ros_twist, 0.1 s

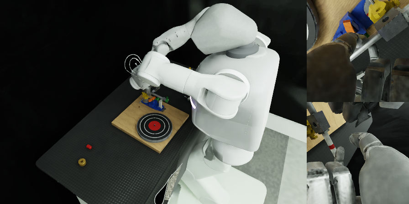R 526 -80 185, -24 88 -40, -42 28 86, 21, tips -41 -82 195, -38 -108 194, -21 -77 97, -3 -80 91, 17 -87 79. L 445 -47 120, 24 -5 -97, -6 -100 4, 10, tips -40 91 190, -39 107 190, -20 80 101, 0 82 92, 19 85 84. Camera -75 837 1086, 35 -61 -71, -86 -51 1

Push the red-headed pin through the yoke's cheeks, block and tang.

right_twist: {linear: {x: 0.000, y: 0.000, z: 0.000}, angular: {x: 0.00, y: 0.00, z: 0.00}}
right_gripper: {position: 0.020}
right_thumb: {thumb_x: 0.000, thumb_y: 0.000, thumb_z: 0.000}
right_index: {index_x: 0.000, index_y: 0.000, index_z: 0.000}
right_middle: {middle_x: 0.000, middle_y: 0.000, middle_z: 0.000}
right_ring: {ring_x: 0.000, ring_y: 0.000, ring_z: 0.000}
right_little: {little_x: 0.000, little_y: 0.000, little_z: 0.000}
left_twist: {linear: {x: -0.007, y: -0.002, z: -0.015}, angular: {x: 0.00, y: 0.00, z: 0.00}}
left_gripper: {position: 0.000}
left_thumb: {thumb_x: 0.000, thumb_y: 0.000, thumb_z: 0.000}
left_index: {index_x: 0.000, index_y: 0.000, index_z: 0.000}
left_middle: {middle_x: 0.000, middle_y: 0.000, middle_z: 0.000}
left_ring: {ring_x: 0.000, ring_y: 0.000, ring_z: 0.000}
left_little: {little_x: 0.000, little_y: 0.000, little_z: 0.000}
